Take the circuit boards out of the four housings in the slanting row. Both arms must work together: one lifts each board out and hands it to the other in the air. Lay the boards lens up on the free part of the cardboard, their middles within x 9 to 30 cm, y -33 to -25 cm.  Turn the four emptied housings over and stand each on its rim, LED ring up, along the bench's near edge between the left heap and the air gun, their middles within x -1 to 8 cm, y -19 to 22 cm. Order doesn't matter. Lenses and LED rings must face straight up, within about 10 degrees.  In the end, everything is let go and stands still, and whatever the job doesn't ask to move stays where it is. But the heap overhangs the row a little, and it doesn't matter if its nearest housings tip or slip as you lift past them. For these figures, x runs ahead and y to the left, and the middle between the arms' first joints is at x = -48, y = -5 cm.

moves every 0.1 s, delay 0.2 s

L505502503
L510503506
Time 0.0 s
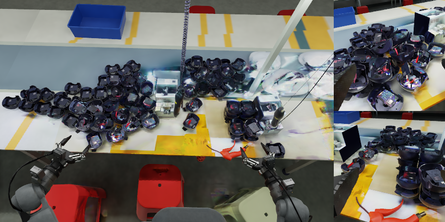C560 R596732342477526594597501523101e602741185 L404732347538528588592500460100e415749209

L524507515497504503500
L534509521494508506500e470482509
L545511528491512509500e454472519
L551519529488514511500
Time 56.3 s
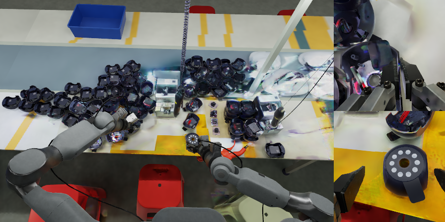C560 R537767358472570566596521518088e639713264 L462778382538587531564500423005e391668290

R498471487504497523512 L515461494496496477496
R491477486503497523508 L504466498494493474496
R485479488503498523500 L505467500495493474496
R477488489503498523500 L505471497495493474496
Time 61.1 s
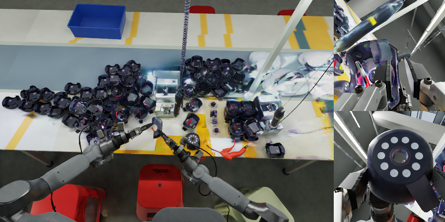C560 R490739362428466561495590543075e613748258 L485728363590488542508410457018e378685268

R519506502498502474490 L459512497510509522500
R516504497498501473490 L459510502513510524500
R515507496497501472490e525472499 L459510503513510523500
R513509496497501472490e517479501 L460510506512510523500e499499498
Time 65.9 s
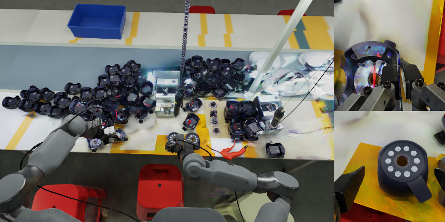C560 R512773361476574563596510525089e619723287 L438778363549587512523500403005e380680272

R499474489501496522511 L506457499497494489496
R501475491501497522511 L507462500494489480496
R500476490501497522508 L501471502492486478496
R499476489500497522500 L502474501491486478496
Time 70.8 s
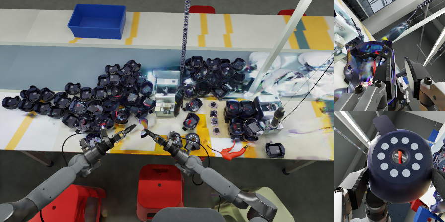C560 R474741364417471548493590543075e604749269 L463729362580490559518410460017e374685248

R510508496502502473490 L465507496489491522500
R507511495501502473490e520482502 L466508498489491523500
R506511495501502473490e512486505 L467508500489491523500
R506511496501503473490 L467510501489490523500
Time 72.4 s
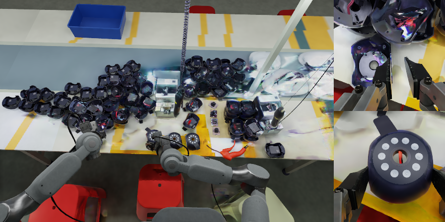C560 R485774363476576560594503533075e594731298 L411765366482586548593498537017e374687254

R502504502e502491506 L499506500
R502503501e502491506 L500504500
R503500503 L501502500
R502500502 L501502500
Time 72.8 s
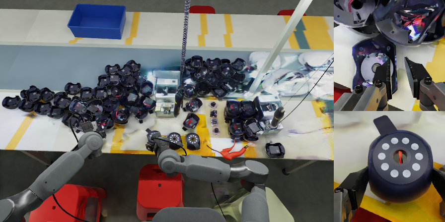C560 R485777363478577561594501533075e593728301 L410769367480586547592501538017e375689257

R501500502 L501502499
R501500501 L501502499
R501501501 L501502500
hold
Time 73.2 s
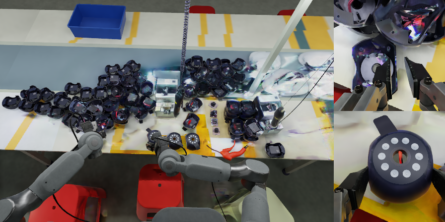C560 R486777364478576561594500533075e593727302 L410769367480586547592501538017e375689257

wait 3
R500505500 L499506502500501499500
R500509499 L498511503500502499500
R501513499 L494516504
R501514499e501495503 L495519507499502501500
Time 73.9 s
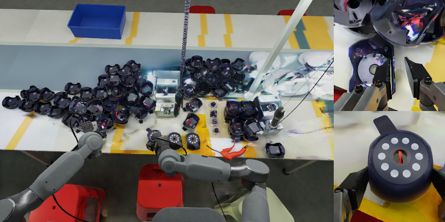C560 R486778364478576561594500533075e593727302 L410771368482586547593499537017e375689257

R501511499e501492505 L496517507
R501506500 L496514505
R501503500500500499515 L497509504
R501502500500500499515 L498506503
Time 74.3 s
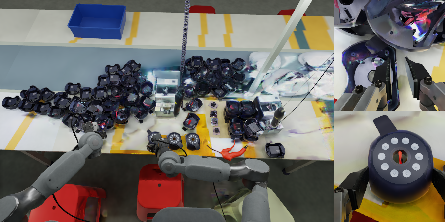C560 R486782364479576561594500533075e594726302 L409777370482586547594500535017e376691259

R500501500500500500512 L499502502
hold
hold
hold
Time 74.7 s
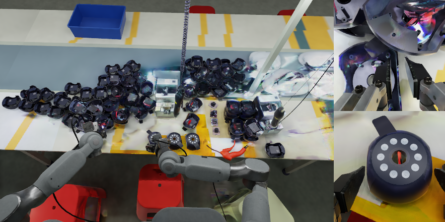C560 R486783364479576561594500533088e594726302 L408779371482587547594500535017e376692260

hold
R500497499 L500500500500500500483
R500493498 L500499500500500500483
R500481495500500503500 L500499500500500500491
R501470494501499505500
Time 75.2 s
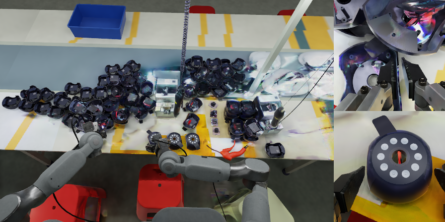C560 R486782364479577561594500533089e595725302 L408779371482587547594500535007e376692260

R500469494500498513500 L500496496
R498472494499497521500 L499494492
R502475493499497523500 L497477488501500499496
R501475491499496524500 L497462486502500498496
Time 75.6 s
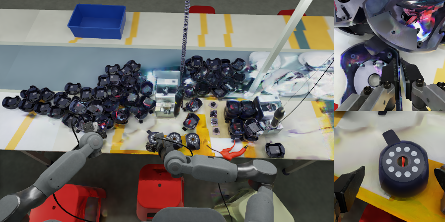C560 R486772361467573560593513535089e602724299 L408779370482587546594500535005e376691258

R500475490499496524511 L500453493508504489496
R501477490499497524511 L505455496513508480496
R499477489498496524508 L504459496514507479496
R500479490498496523500 L514466496513507479496
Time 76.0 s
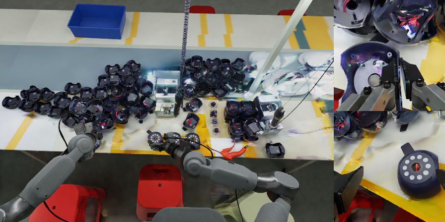C560 R485761358440557556580545540094e618724287 L410765366496585553594486530005e373684247

R498478492499497524500e513513468 L523471497513508478496
R497481492498497524500e507517471 L523475496513507477496
R492487494497497523500 L522479497513507478496
R487490498498497523500 L524481497512507478496
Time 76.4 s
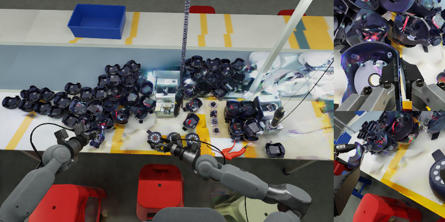C560 R482750353419531550555571544099e625727275 L419750366530567568586450511005e373674231

R480497502498497524500 L526482498512508478496
R479505507497497523500 L526483499513508478496
R480506510497497523500 L528485499512508477496
R481503513498498523500e457535497 L529486499512508477496
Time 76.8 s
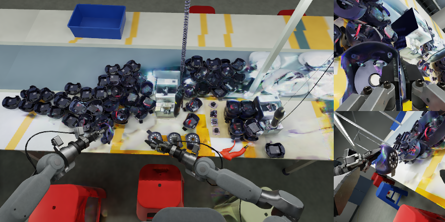C560 R475745352410501544523586545099e620737270 L431739365558537573564424488005e373673229

R484502512498498520500e458530497 L528486500512507478496
R486502511497498517500 L528488500511507479496
R489501511498499511500 L524491500508506485496
R489500509499500507500 L520493501506504490496
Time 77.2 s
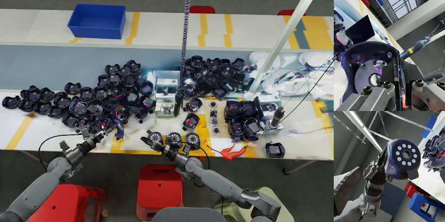C560 R467743354413472540491590543099e604749270 L444730365573500569532411466005e372679239

R494499507500500503500 L512493501504502494496
R496499504 L509497500
R499498503 L502498501
R499498501 L501498500
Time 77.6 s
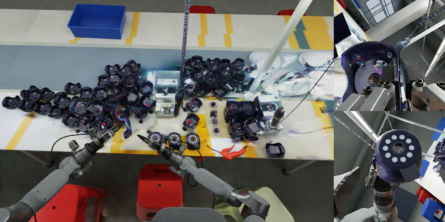C560 R463743357415465540483589542099e596752271 L452728365576485564518411458005e373685247

L501498500
L501498500
L500498501
L500498501
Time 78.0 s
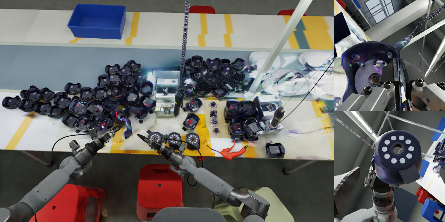C560 R463743357415465539483589542099e596752272 L452728365576485564518411458005e373686247

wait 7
R493498502
R487496504501500500500
R481492506
R479493508501501500500
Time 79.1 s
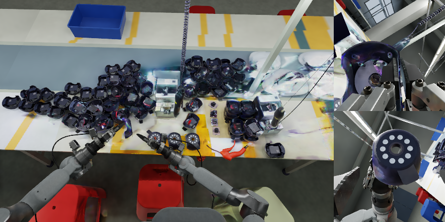C560 R461742358415465539483589542099e594752273 L452727365575485564518411458005e373686247

R482493506
R486496505
R493499504501500499463
R497499501501500499463
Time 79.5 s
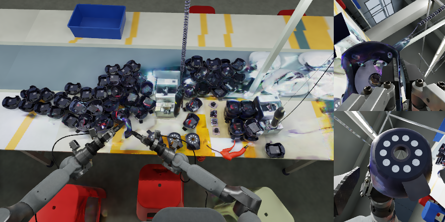C560 R454739361415464539483588544099e588752276 L452727365575485564518411458005e373686247

R499501500500500500473
R499501499500500500488
R500500499500500500488
R500500499500500500488
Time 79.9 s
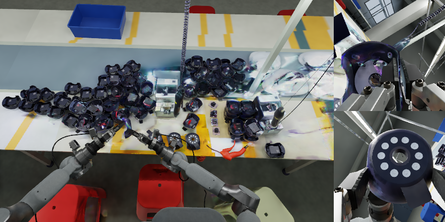C560 R452739362415465539484588544075e587752277 L452727365575485564518411458005e373686247

L500500499500500500514
L500500499500500500514
R503500502 L496501497500500500511
R508500506 L492502494
R512506509501501494490 L479505483
R514513512501502487490 L469508474
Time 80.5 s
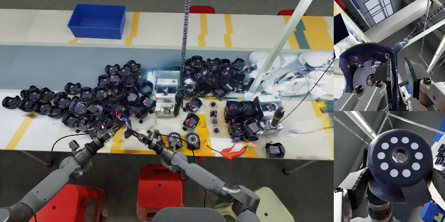C560 R453739362415465539484588544075e588752278 L452726365575484564518411457017e373685246

R509514506502502480490 L459507468
R503513499503502475490 L456504464
R500510495504502473490 L464503472
R498510494504502473490 L476503481
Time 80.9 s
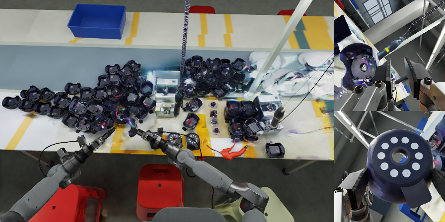C560 R457747366411486543507589545075e596747280 L439726354576484563517411457017e372679239

R497510494504502473490 L488502489
R498511494504502473490 L492503494
R498511496504502473490e493489517 L497503497
R498513496504502473490e484492519 L498503498
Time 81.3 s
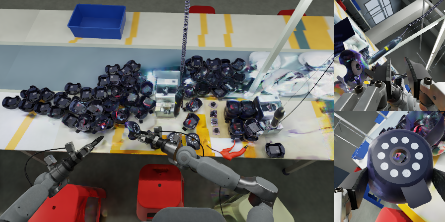C560 R458755366415522547546576546075e602739286 L430726347575484564518411457017e373675234

R496510497503502474490 L499503498
R497512498503502473490 L499503498
R496512498504502473490 L500502499
R497514498503502472490
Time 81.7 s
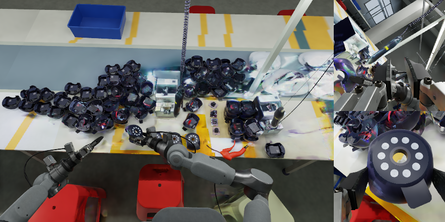C560 R459764365434553552575548546075e595734294 L430726346575485564518411458017e373674234

R498515500503502473490
R498514502503502475490
R500517502502502482490
R499517502502501490490e482480515
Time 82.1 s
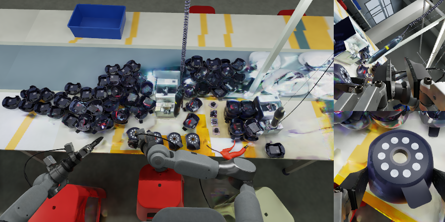C560 R459770364462573557589513544075e580729305 L430726346575485564518411458017e373674234

R502515503501501495490e495479514
R501507504
R500503502
hold
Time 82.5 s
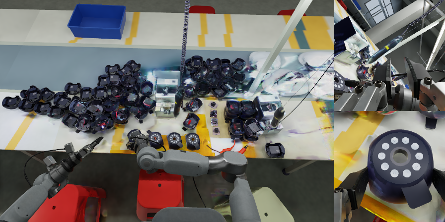C560 R459776365473576559590500543075e572723310 L430726346575485564518411458017e373674234

hold
hold
R500505500
R500510499
R501514499
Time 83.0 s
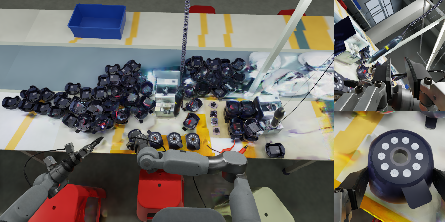C560 R459777365473576559590500543075e572723310 L430726346575485564518411458017e373674234

R501514499e500495503
R502510500e500493504
R502506502
R502503502500500500515
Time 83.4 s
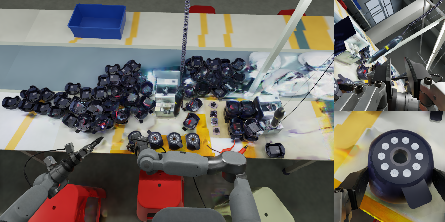C560 R458782364472576559590500543075e572723310 L430726346575485564518411458017e373674234

R502502501500500500515
R501501500500500500512
hold
hold
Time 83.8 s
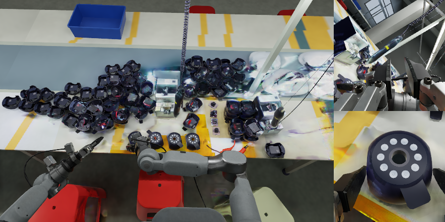C560 R459783365472576559590500543087e572722310 L430726346575485564518411458017e373674234

hold
R501496499
R502491498
R503472496500501500500
R503457494501502500500
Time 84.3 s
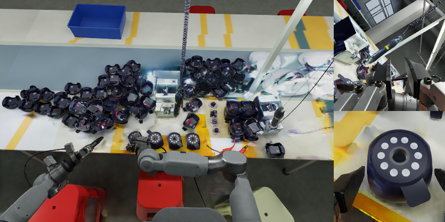C560 R459782364472576558590500543089e572722310 L430726346575485564518411458017e373674234

R506441490504505501500
R512436485505507502500
R529448479505506503500e520479507
R549464478505507503500e540467507
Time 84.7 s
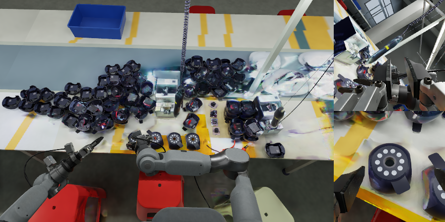C560 R463765361477575562593498536089e574717312 L430726346575485564518411458017e373674234

R563478478505507501500
R561481475505506501500
R562484477505506500500e540423503
R560485480506505499500e534428496
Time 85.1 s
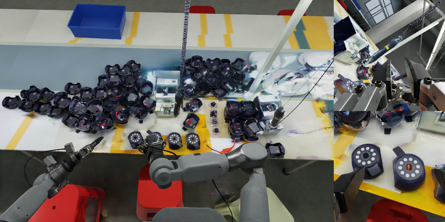C560 R484752353482570569597501524089e588703314 L430726346575485564518411458017e373674234

R547490484504504499500
R535495486502502499500
R521497492e512478494
R512498495e504474497
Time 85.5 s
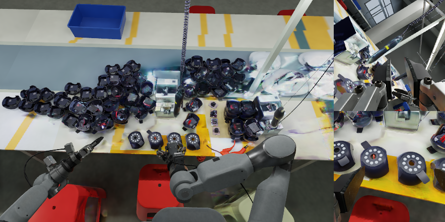C560 R506747346488566574599500516089e601680313 L430726346575485564518411458017e373674234

R505496500
R502499500
hold
hold
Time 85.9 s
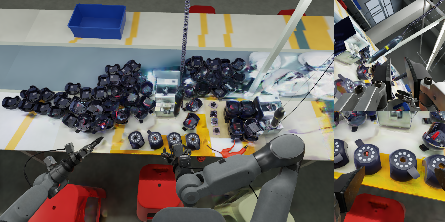C560 R510747344488566574599500516089e605674312 L430726346575485564518411458017e373674234

hold
hold
hold
hold
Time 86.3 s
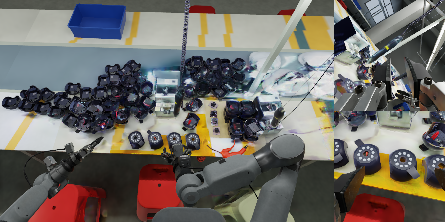C560 R510747344488566574599500516089e605674312 L430726346575485564518411458017e373674234

hold
hold
hold
hold
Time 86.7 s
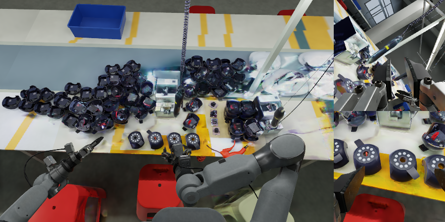C560 R510747344488566574599500516089e605674312 L430726346575485564518411458017e373674234

hold
hold
hold
hold
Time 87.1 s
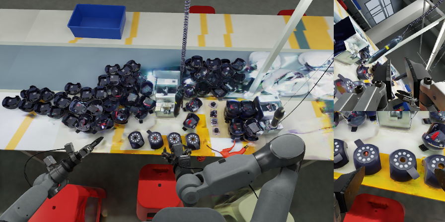C560 R510747344488566574599500516089e605674312 L430726346575485564518411458017e373674234

done
